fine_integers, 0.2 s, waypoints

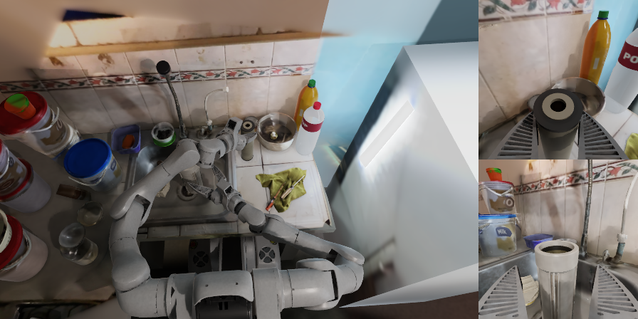R 518 108 119, 74 65 -17, 66 -75 0, 119. L 673 -107 210, 68 -47 -57, -58 -82 -1, 68. Camera -94 -47 1230, 52 -1 -85, -6 -100 -2
51808,10830,11882,-19731,-7474,-16539,11930,67296,-10730,21005,24372,-7768,12868,6758

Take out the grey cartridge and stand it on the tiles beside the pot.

51617,10612,11786,-19768,-7505,-16525,11966,67296,-10730,21005,24351,-7746,12871,9974
